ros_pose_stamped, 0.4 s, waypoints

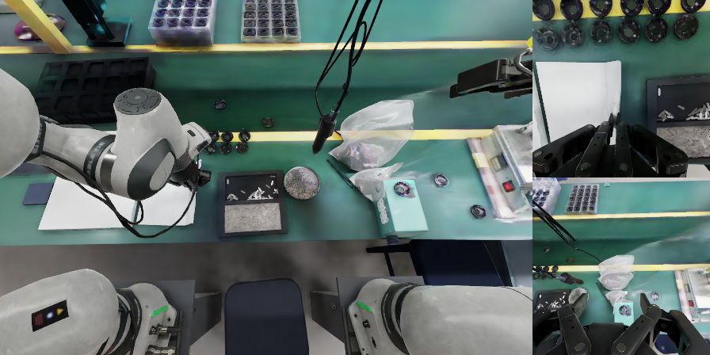R 346 -367 397, 49 0 -87, -2 -100 -1, 89. L 324 196 57, -1 2 -100, -3 -100 -2, 9. Camera 63 -7 698, 41 -1 -91, -2 -100 1
right_pose: {position: {x: 0.3462, y: -0.3665, z: 0.3967}, orientation: {x: -0.968, y: 0.011, z: -0.251, w: 0.003}}
right_gripper: {position: 0.0890}
left_pose: {position: {x: 0.3241, y: 0.1962, z: 0.0569}, orientation: {x: -1.000, y: 0.014, z: 0.007, w: 0.012}}
left_gripper: {position: 0.0087}

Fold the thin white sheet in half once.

left_pose: {position: {x: 0.3230, y: 0.2444, z: 0.1031}, orientation: {x: -0.991, y: 0.004, z: -0.001, w: -0.135}}
left_gripper: {position: 0.0002}
